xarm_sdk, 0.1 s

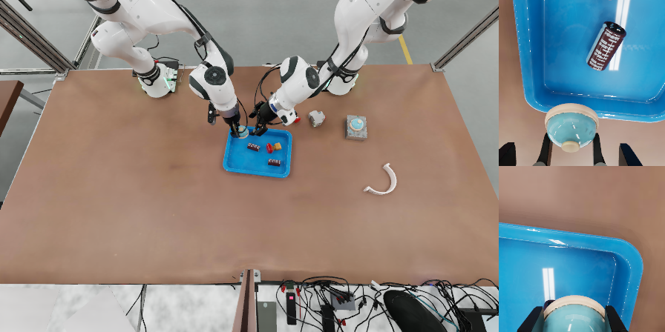R 349 -43 121, 0 13 -99, -100 -1 0, 55. L 349 20 165, 1 -57 -82, 100 2 0, 88. Camera 816 24 948, -33 -1 -94, 0 100 -1
right.set_servo_cartesian([348.9, -43.4, 120.6, 180.0, 7.5, -89.2])
right.set_gripper_position(530)
left.set_servo_cartesian([349.1, 20.4, 164.7, 179.9, 35.0, 91.0])
left.set_gripper_position(850)

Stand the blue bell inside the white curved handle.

right.set_servo_cartesian([348.8, -46.0, 122.9, 180.0, 6.9, -89.3])
right.set_gripper_position(144)
left.set_servo_cartesian([346.9, 23.3, 162.7, 180.2, 34.8, 91.1])
